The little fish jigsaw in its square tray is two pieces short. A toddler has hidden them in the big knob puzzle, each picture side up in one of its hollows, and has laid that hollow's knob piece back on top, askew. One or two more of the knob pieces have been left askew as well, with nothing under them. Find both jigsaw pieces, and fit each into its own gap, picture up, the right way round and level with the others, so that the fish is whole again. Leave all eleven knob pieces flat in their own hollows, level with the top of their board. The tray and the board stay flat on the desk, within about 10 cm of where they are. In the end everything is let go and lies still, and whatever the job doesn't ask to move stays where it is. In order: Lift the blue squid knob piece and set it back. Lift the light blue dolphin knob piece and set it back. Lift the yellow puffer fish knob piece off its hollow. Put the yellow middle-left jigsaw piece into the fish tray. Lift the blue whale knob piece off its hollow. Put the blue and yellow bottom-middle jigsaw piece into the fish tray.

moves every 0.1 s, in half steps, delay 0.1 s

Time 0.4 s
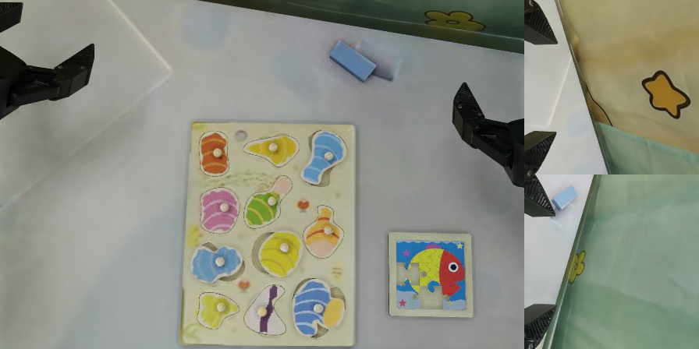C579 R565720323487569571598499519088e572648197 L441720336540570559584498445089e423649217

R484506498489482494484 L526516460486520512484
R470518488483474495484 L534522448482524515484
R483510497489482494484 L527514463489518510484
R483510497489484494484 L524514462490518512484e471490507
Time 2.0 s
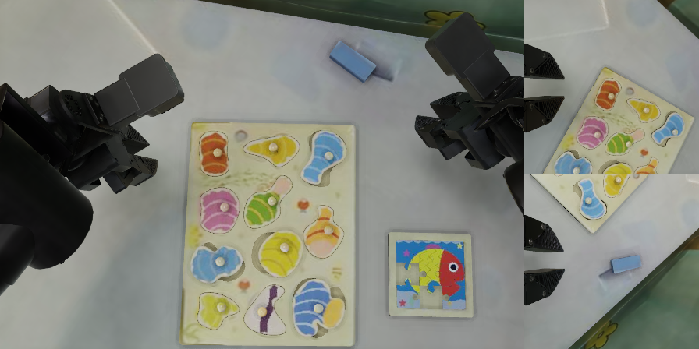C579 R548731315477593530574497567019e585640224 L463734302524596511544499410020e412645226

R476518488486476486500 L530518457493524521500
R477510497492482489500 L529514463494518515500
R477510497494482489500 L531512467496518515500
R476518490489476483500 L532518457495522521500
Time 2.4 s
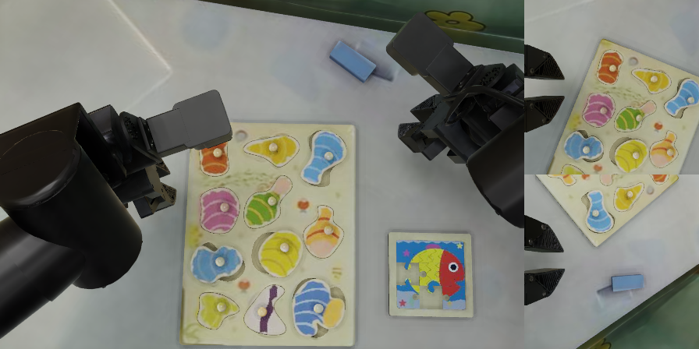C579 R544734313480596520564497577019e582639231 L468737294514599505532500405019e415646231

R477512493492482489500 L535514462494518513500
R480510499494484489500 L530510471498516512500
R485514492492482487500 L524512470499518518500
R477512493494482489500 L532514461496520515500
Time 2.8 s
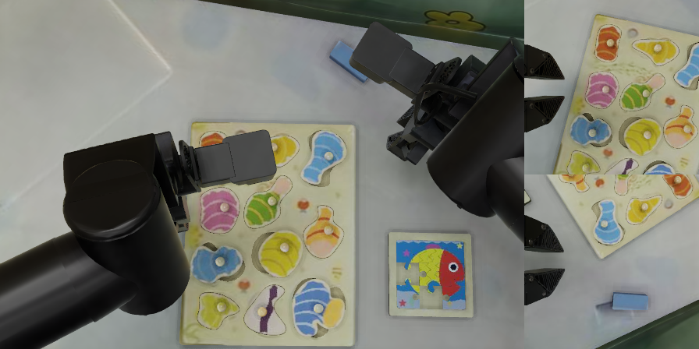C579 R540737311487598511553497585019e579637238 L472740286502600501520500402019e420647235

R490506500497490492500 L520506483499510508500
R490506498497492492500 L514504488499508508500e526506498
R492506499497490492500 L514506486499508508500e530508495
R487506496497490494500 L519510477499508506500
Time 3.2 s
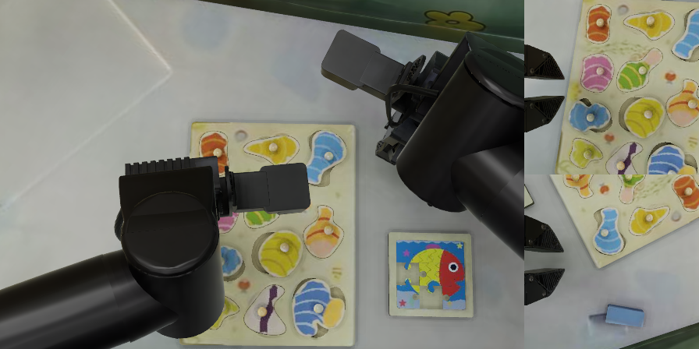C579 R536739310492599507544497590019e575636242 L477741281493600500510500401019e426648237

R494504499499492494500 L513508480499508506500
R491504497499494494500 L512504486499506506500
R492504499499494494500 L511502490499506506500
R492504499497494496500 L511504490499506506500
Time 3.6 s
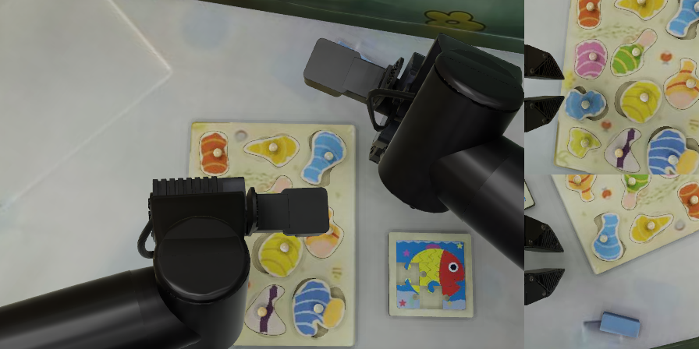C579 R535740309496600506540496591019e572636244 L478743278489599499506500400019e429648237

R494504499497494496500 L509504493501506506500e521506489
R496502501 L507502495e516506483
L506504489
L501502494
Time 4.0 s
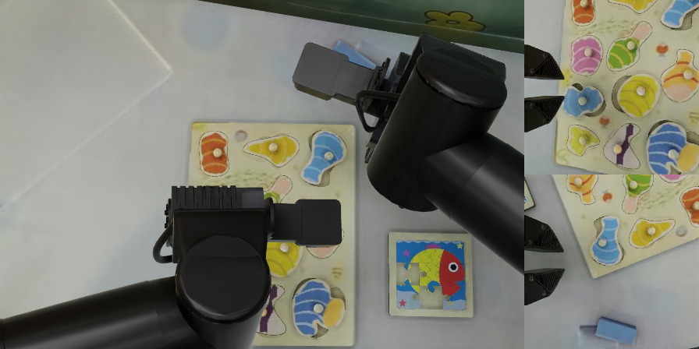C579 R534741309497600504538497593019e571635245 L480743277486599500502501400019e432649236

hold
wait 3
R492506501502486500500 L511512492
R486510500502472500500 L520524485
R488514498500466500500 L525538476
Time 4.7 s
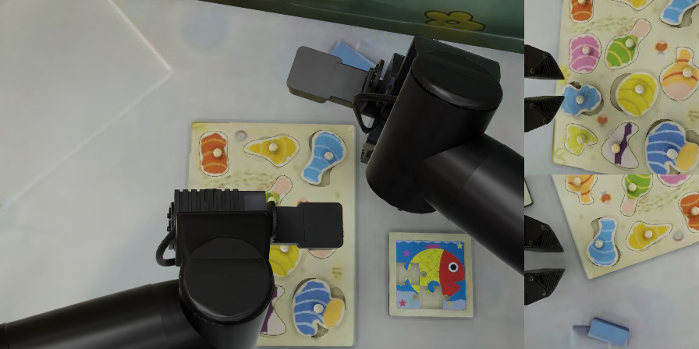C579 R532741309497600505531496595019e571635246 L481745276486599500503501400019e434649235

R494514501502468500500 L523544476
R500510502502482500500 L515528481
R498510498500482500500 L507522491498500498495
R492512499502472500500 L502524500500500498495
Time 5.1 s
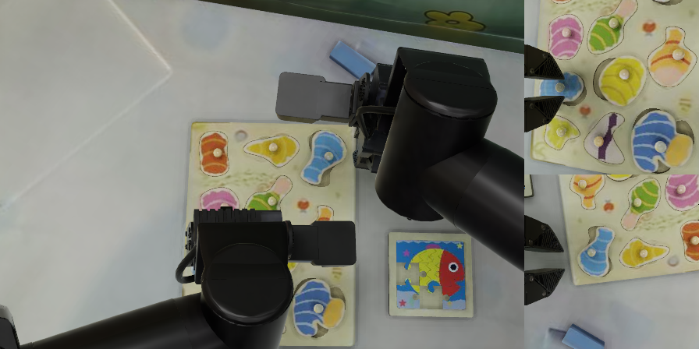C579 R529744309494600505509496599019e571634247 L485752273487599500502500400018e439650232

R490514500502468500500 L498516498500498500495
R490516500500468500500 L501506496498500500495
R498510502500482500500 L502502500500500500495
R494506503502484500500 L500500502500500500495
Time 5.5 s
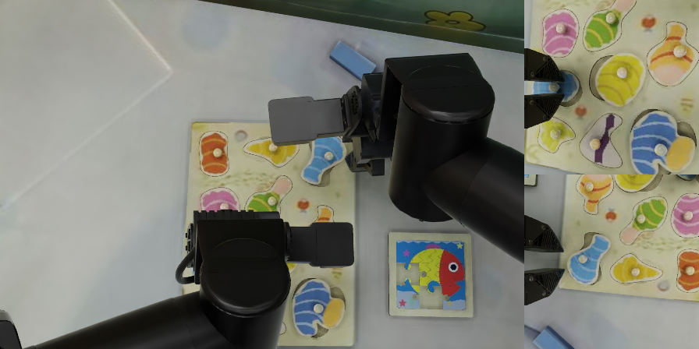C579 R527747309493600505490495599019e571633249 L484754272487599499502500400013e440650232

R492508501502480500500 L502500502500500500495
R490508500500480500500 L502500500500500500495
R492508501500480500500 L500500500500500500495
R492508501502480502500 L500500500500500500508
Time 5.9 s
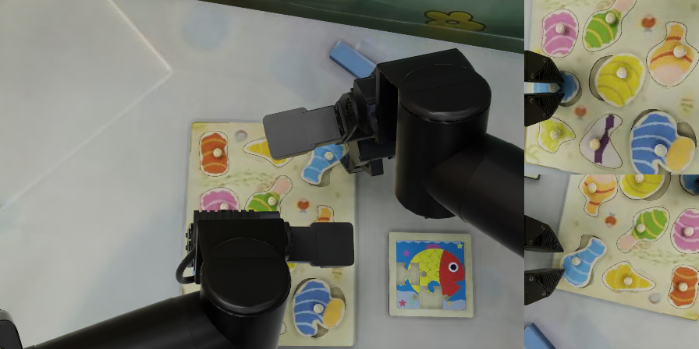C579 R525748309492600504476494597019e570632250 L484754272487599500502500400011e440650232

R492510501502480502500
R496506501500488500500
hold
Le498498510
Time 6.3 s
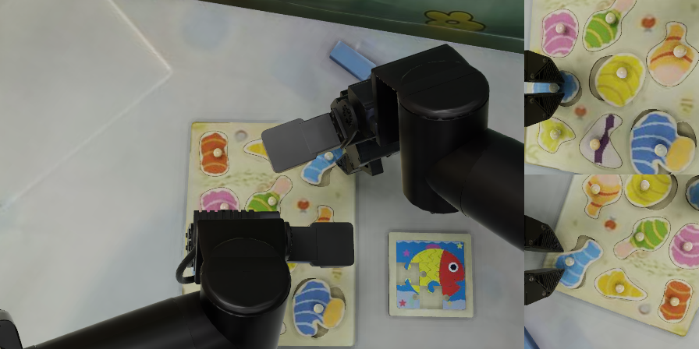C579 R523749309491599504466493594019e568632251 L484754272487599500502500400011e440650232

Le498498510
hold
hold
hold
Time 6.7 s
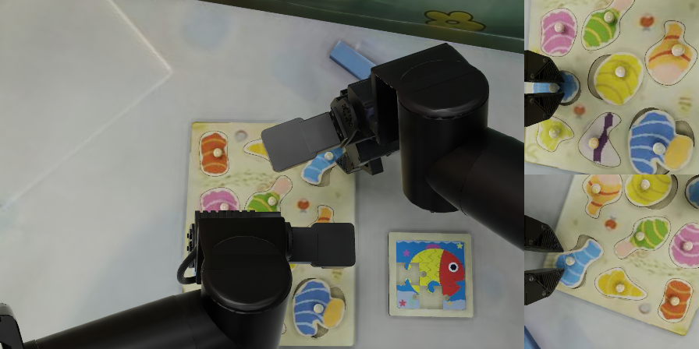C579 R523749309491600504466493594019e568632251 L485754272487599499502500400011e439650233

hold
L491484505501510496500
L483470507501522492500
L469466509500530490500
L461468510498532488500
L459470512498534488500
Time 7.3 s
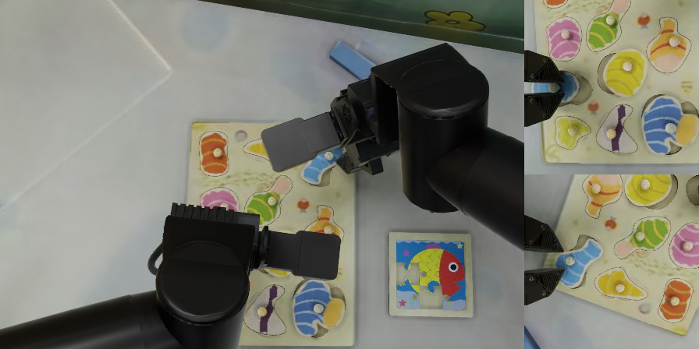C579 R523749309491600504466493594019e568632251 L481748273495600500483499401011e425648235

L461472512498534488500
L475484508499520494500
L485494506
hold
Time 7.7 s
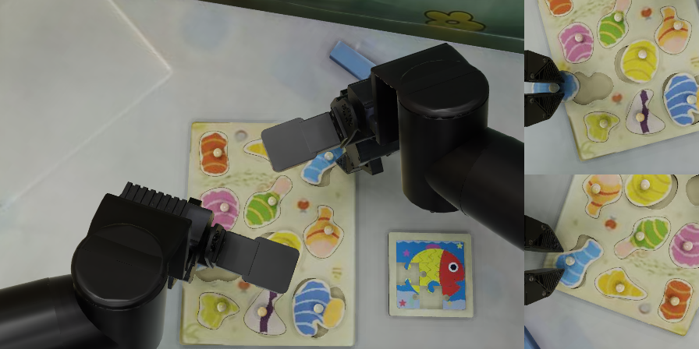C579 R523749309491600504466493594019e568632251 L476745275500600500469500405011e413644236

hold
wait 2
R486508498498498498500 L517508495
R473514494493498497500 L531518491
R475516496 L545524487
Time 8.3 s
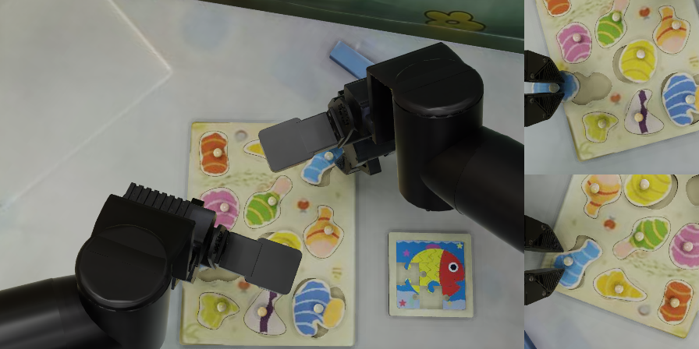C579 R522751309492600502465495594019e566632252 L477746274500600500468500405011e415645236

R490518500 L543526487500498502500
R502516500 L537520490
R499510496498500500495 L527520494
R497506496498500500495 L514522500
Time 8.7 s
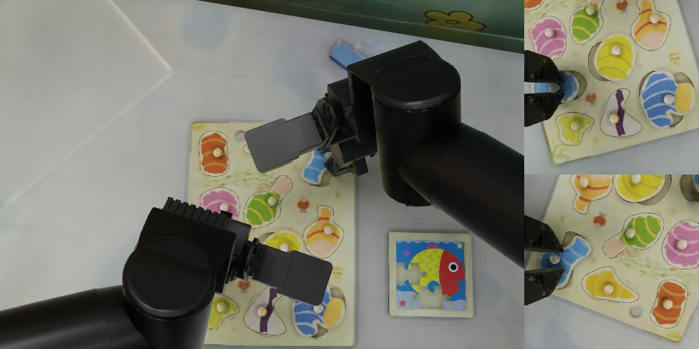C579 R520754308492600501465497593018e559632253 L485751272499600500469500405011e423647236

R500502500500500500495 L508514499
R498500500500500500495 L504508499
R498500500500500500495 L504508499
R500500500500500500495 L500506500
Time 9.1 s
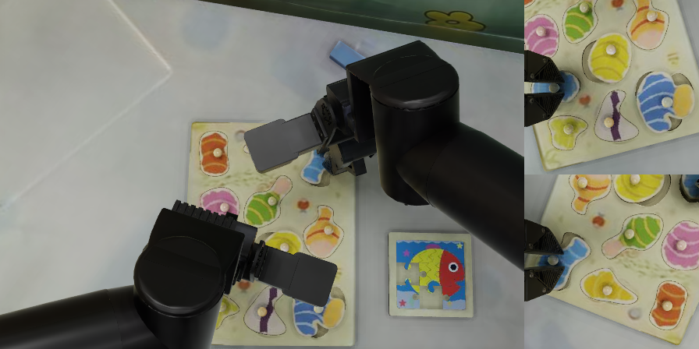C579 R519754308492600500465497593012e558632253 L485753272499600500469500405011e425648236

R500500498500500500495 L498502500
R500500498500500500495 L494502503
R502502500500500500495 L490502504
R504502499500502500508 L494504501
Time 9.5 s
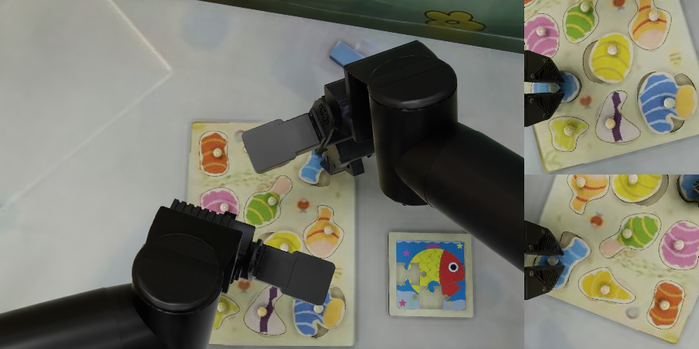C579 R519754308492600500464497593011e558632253 L485754272499600500469500405011e425648236

L498506500
L500510500
L502510500
L502508498
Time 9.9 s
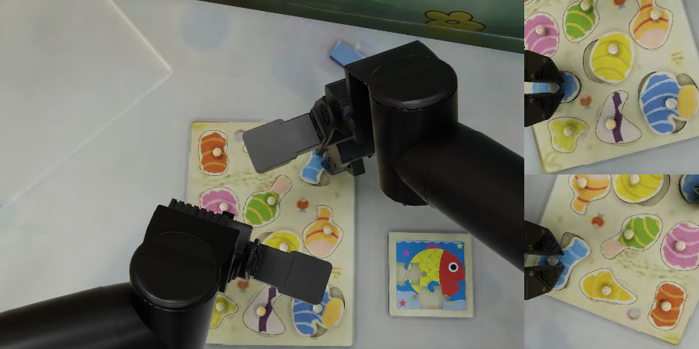C579 R519754308492600500465497593011e558632253 L484755272499600500468500405011e424648236

L502506498
L500504498502500500537
L500502498502500500537
L500502498500500500528
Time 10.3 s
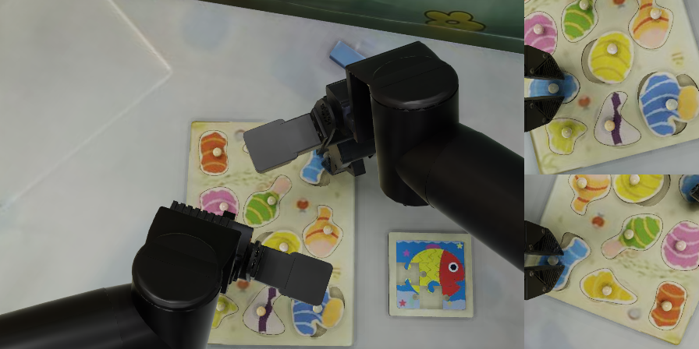C579 R519754308492600500465497594011e558632253 L485755272499600501469501405028e425648235

L500500500500500500511
hold
hold
hold
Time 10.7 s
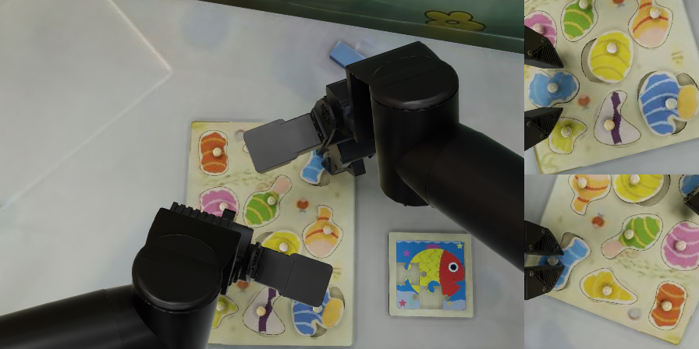C579 R519754308492600500465497594011e558632253 L485756272499600501468501405047e425648235

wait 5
R507488505501490496500
R511476508503482493500
R515470520507476491500
R520470523508472489500
R519472521508470487500
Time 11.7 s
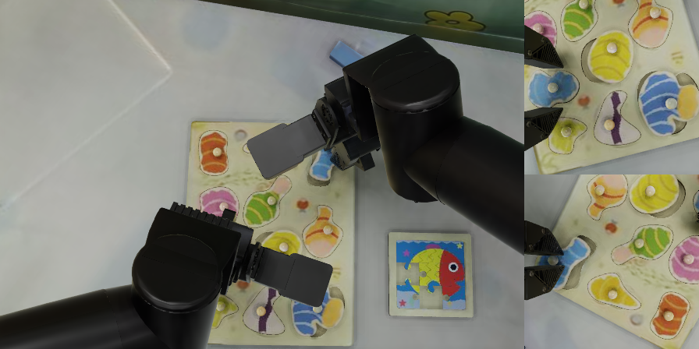C579 R522750310497600502453497588011e562631254 L485756272499600501468501405047e425648235

R519476521508470489500
R510484513505482493500
R505492507502494498500
R498498502
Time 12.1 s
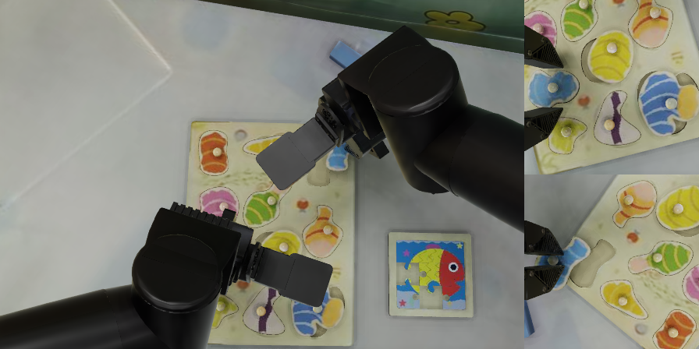C579 R525746312503600506440497580011e565628256 L485756272499600501468501405047e425648235

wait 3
R499498504
R499498504
hold
hold
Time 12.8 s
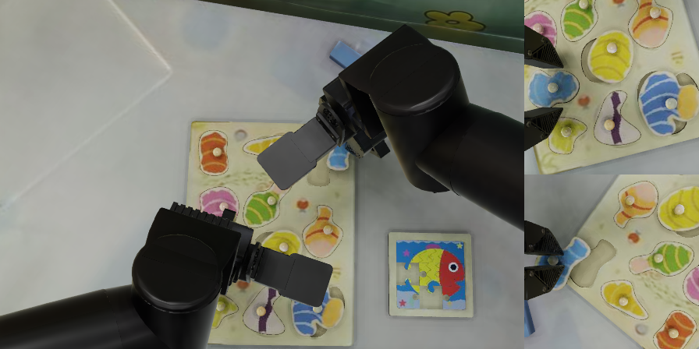C579 R526746312503600506439497580011e565628256 L485756272499600501468501405047e425648235

hold
hold
hold
hold
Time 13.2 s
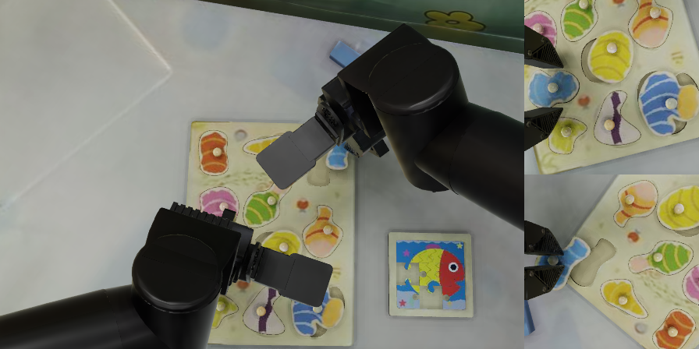C579 R525746313503600506439497579011e565628256 L485756272499600501468501405047e425648235

hold
R486512488 L502490498500506502500
R472522478 L502480498500514502500
R476518477 L502486502500510500500
R490520487498502500500 L501490504502520502500
R497528494498504500500 L504490497503534504500
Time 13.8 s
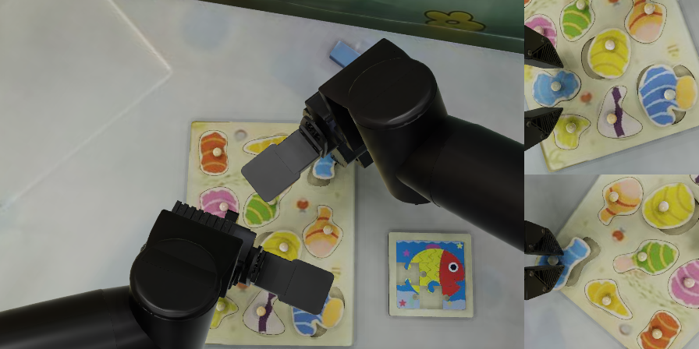C579 R521749310503600507439496579011e562630255 L485753272498600501461500408047e423647237

R495524491 L504490497503540504495
R497514492 L504490499503538504495
R499508494 L504490499503538504495
R495504493 L506490497503538504495
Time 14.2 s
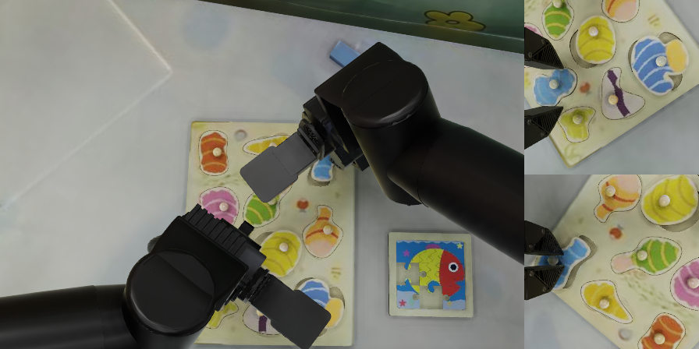C579 R521753310503600506440497580011e557631254 L486751270496600503438500422043e420645241

R493502491 L504492499505538503495
R490502489 L506492499505538503495
R493506491 L503492495505538503495
R499510494 L506492497505538503495
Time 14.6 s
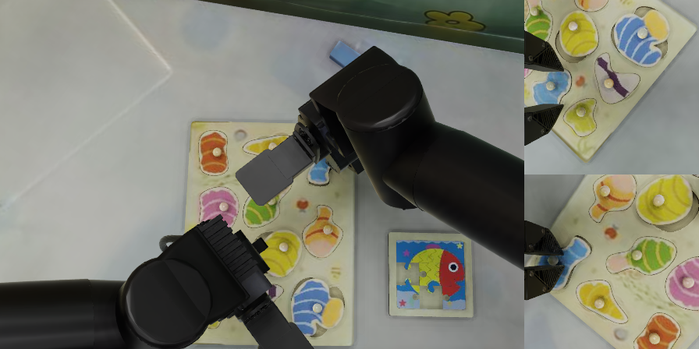C579 R520753309503600506440497580011e557631254 L487750269495600507418500442038e419643246

R500510498 L505494495505540503495
R502512498 L506494497504540501495
R501510496 L506494497504538501495
R501508496 L506494499506536501495
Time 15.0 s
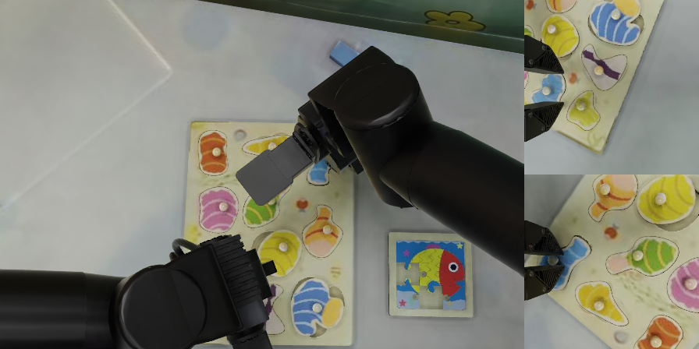C579 R520754309503600506440497580012e555631254 L488749267496599511405500468032e418641250

R501506494498500500536 L506496501504522501495
R501504494498500500536 L500498502500506500495
R499502496500500500528 L501498504500502500495
R499502496500500500511 L500500502500500500495
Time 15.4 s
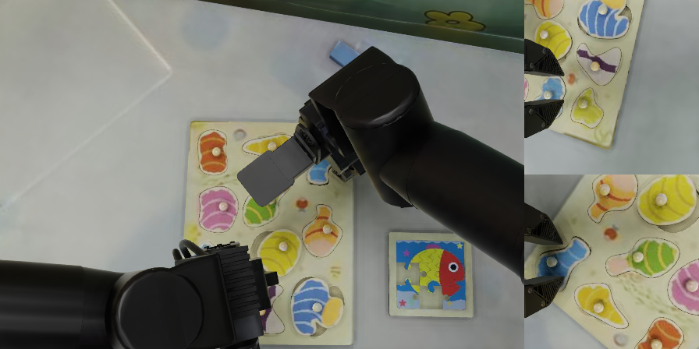C579 R520755309503600506440497580041e554631254 L489748267497599513402500480027e417640252

L502500502500500500495
R504502497 L502500500500500500495
R504502497 L502500500500500500495
hold
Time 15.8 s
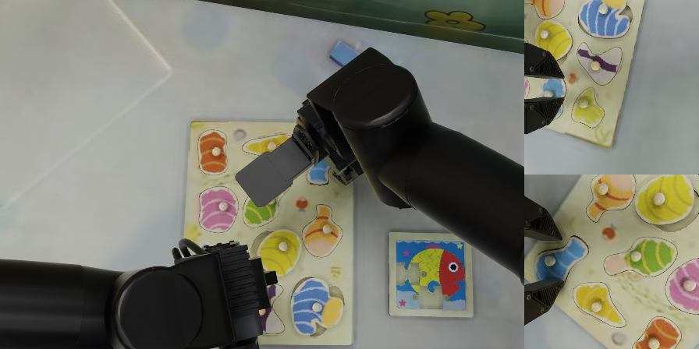C579 R519755309503600506440497580047e554631254 L489748267497599513402500480021e417639252

hold
hold
hold
hold
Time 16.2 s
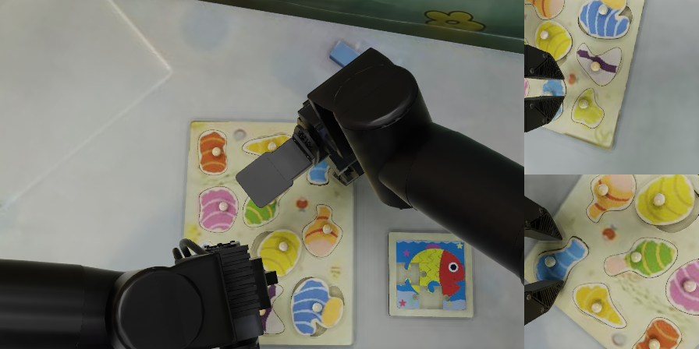C579 R520755309503600506440497580047e554631254 L489748267497599513402500480019e417640252

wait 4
R500496498500502500492
R502494498500500500492
R503496495500500502484
R507498493500500502488
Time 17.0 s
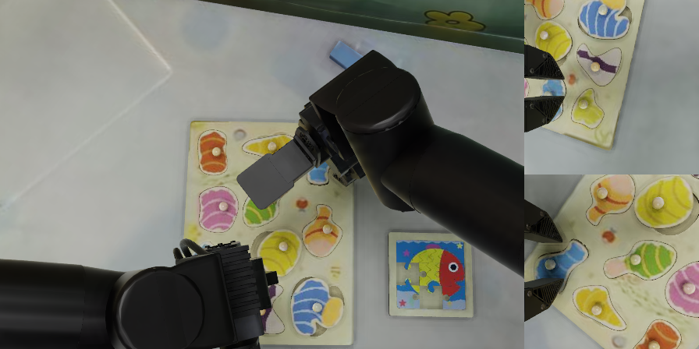C579 R520755308503600506440497580040e556631254 L489748267497599513402500480019e417640252

R505498495500500500492
R501498496
R500498498
hold
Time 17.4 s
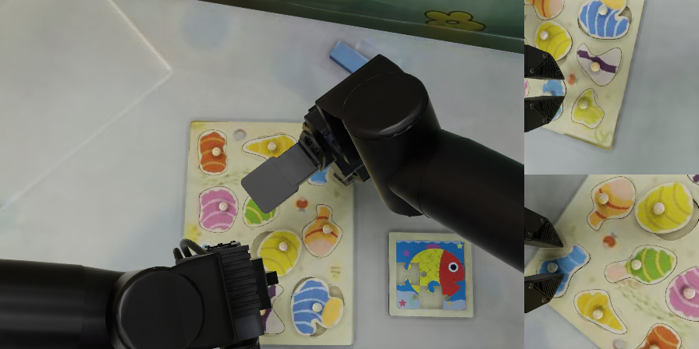C579 R521754307502600506440497580030e558632253 L489748267497599513402500480019e417640252

R497500505500500500517
R493500509500500500517
R490500512500500500513
R489498510500500500505
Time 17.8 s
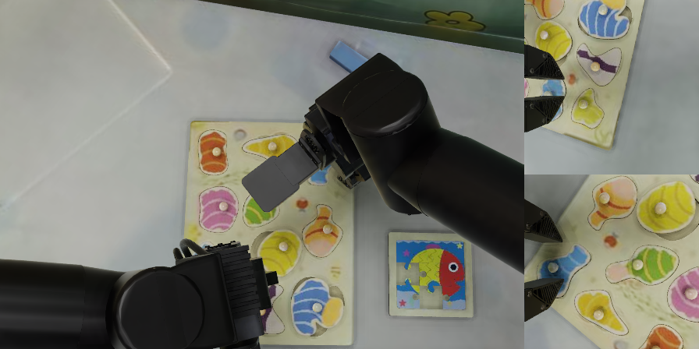C579 R521755307503600505440498580044e557632253 L489748267497599513402500480019e417640252

R495496505
R496498503
R496498503
hold
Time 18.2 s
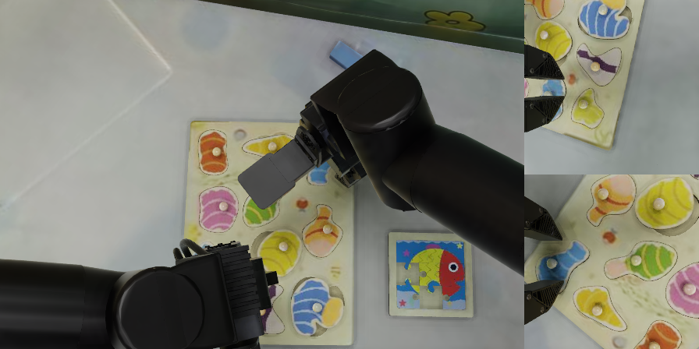C579 R521755308503600505440498580047e555631254 L489748267497599513402500480019e417640252

R496498503
R496498503
R494498503
R494498503
R494498503
R496498503
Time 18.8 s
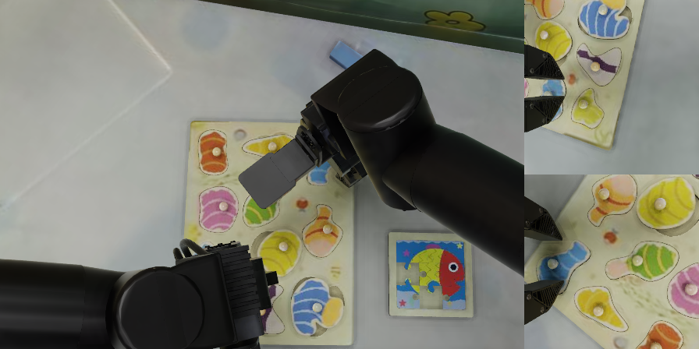C579 R521755308503600505440498580047e555631254 L489748267497599513402500480019e417640252

R496498503
R496498503
R496498503
R496498503
R496498503
R496498501
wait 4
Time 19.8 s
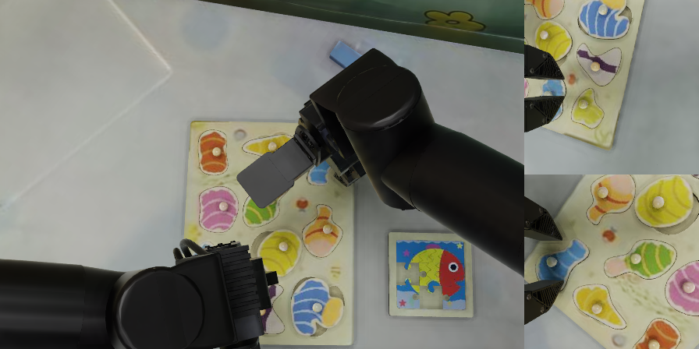C579 R520755308503600505440497580047e556631254 L489748267497599513402500480019e418640252

R508480501500508500500 L515500516
R516460500498516502500 L529502530
R535466501498524502500 L547500545
R549480503498530502500 L555500552
R540492498498522502500 L545498544
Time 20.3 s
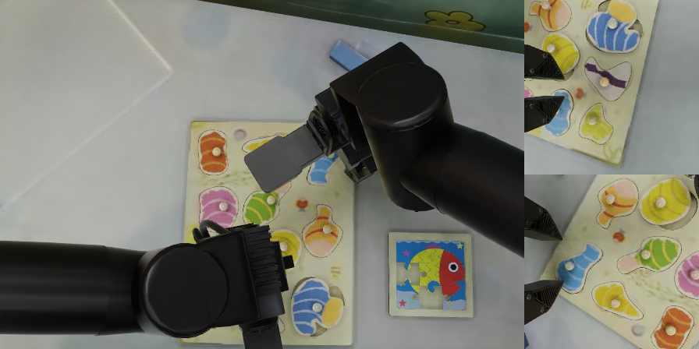C579 R525749309503600504452498587047e565631253 L494749272496599513402499480019e424640255

R546494495498524502500 L545498544
R556494493496532503500 L547502543
R542498496498522500500 L535498533
R536498496498518500500 L514496514
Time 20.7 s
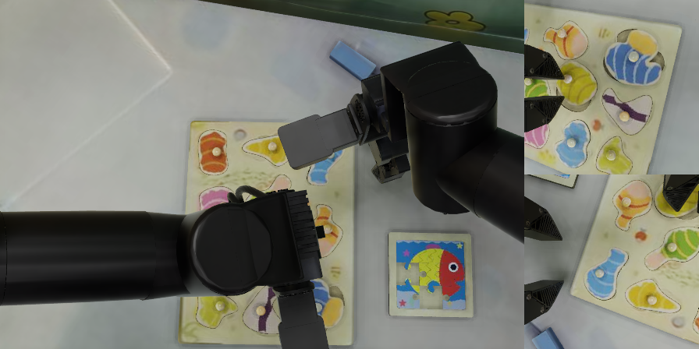C579 R536747309502600502471498596047e573631250 L504749281497599514402500480019e433640258

R534496495498520502500
R546496497498522502500
R524500496498512502500
R518500497498510500500
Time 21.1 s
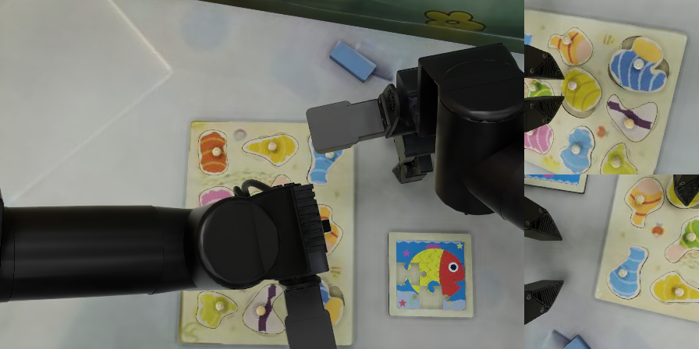C579 R541746308501600501482499598047e577631249 L504749281497599514402500480019e434640259

R520500497498512500500
R524500496500512500500
R520500497500510500500
R516500496498508502500
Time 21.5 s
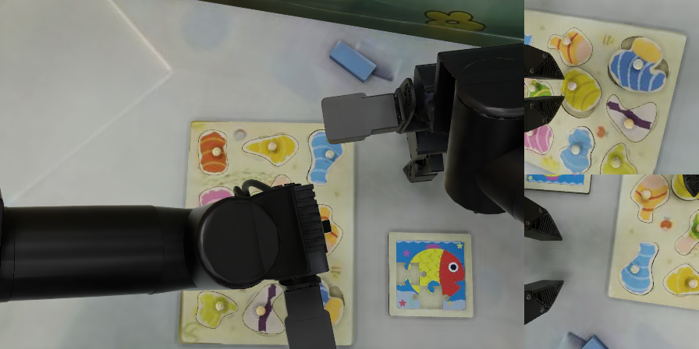C579 R545746308501600501490499599047e579631248 L504749281497599513402500480019e434640259

R516498498498508502500
R518500497500508500500
R512500498500506500500
R506502497
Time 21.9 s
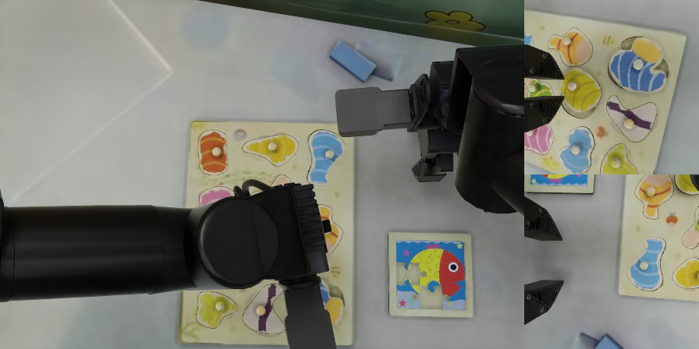C579 R548745308500600500495500600047e580631247 L504749281497599513402500480019e434640259

R504502497
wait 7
L505506491
L506512485
L507514481
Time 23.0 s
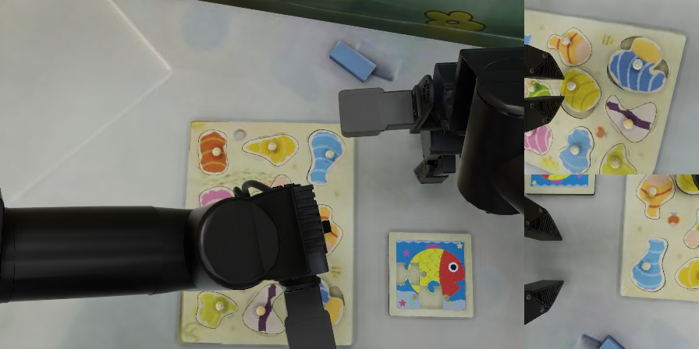C579 R549745308500600500496500600047e580631246 L504750281497599513402500480019e434640258

L505510483
L504512489
L503514493
L503516495
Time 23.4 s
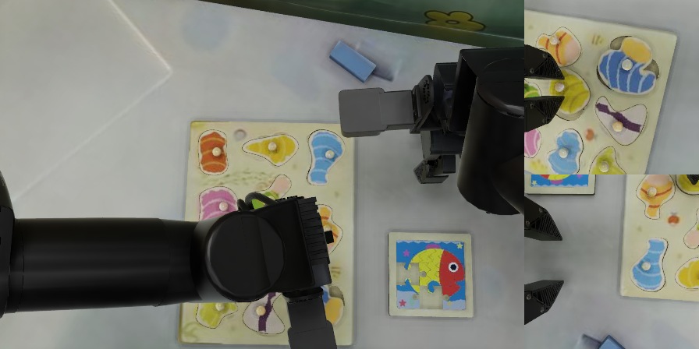C579 R549745308500600500496500600047e581631246 L505752279497599513402500480019e436641257

L503512495
L501506496500502500495
L501504496500502500495
L500504498500500500495
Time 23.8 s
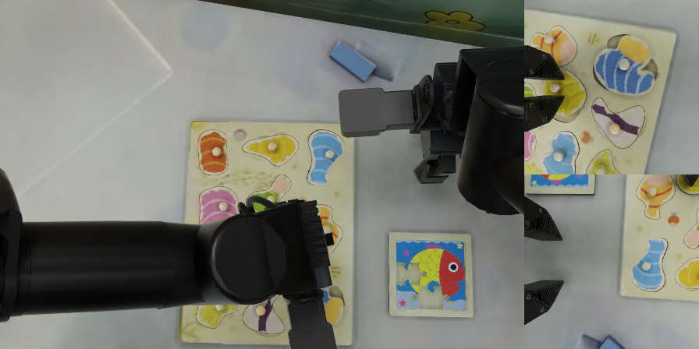C579 R549745308500600500496500600047e581631246 L505754278497599513402500480017e437641256

L500502498500500500495
L502500498500500500495
L502500498500500500495
L502500498500500500495
